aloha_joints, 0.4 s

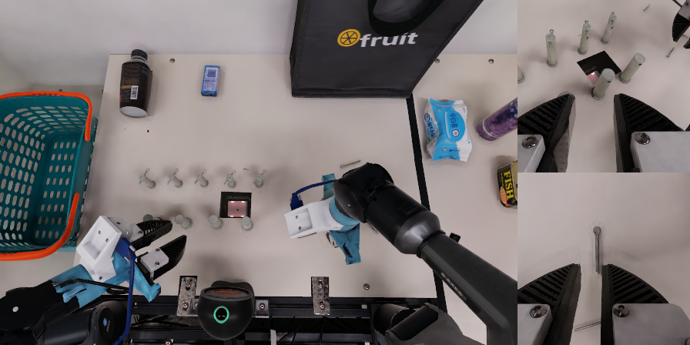R joints 30 86 -47 2 61 -71, 184 -167 42, -10 -2 -100, 97 21 -10, 18. L joints 13 37 -10 -61 57 77, 160 142 109, 51 -63 -58, -62 -74 26, 32. Camera 107 -24 691, 29 1 -96, 1 -100 -1
[0.219, 0.648, -0.175, -1.069, 0.998, 1.352, 0.34, 0.522, 1.508, -0.827, 0.032, 1.062, -1.247, 0.18]

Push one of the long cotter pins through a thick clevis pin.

[0.219, 0.648, -0.175, -1.069, 0.998, 1.352, 0.35, 0.524, 1.514, -0.823, 0.038, 1.045, -1.246, 0.19]
